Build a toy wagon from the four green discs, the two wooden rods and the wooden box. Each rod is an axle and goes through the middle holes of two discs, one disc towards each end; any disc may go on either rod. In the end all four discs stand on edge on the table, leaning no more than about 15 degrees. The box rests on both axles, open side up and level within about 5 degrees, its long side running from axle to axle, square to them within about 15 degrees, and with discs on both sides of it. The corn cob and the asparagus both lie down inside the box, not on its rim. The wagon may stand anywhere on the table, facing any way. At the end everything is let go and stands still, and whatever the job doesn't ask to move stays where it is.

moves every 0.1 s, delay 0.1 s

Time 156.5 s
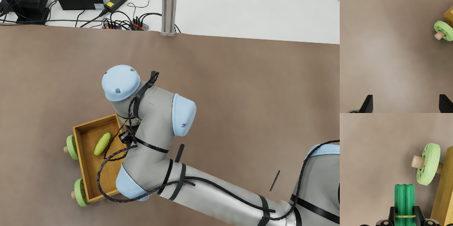C567 R485674299508599490416501446029 L372627292500600500590500456087

R427493440499517500490
R433492444498516500490
R443492450498514500490
R455493459499511500490
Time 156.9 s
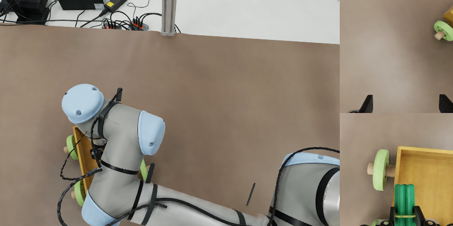C567 R468672285506599488409501458029 L372627292500600500590500456087

R468494470499508500490
R480496481500505500490
R488498489500503500490
R494499495
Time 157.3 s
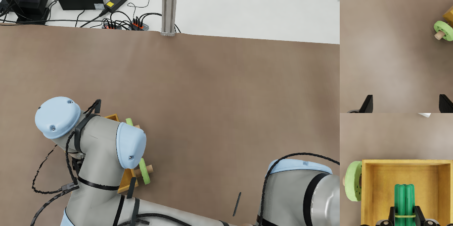C567 R459671277505599487406500465029 L372627292500600500590500456087

R497500498
R498500499
hold
hold
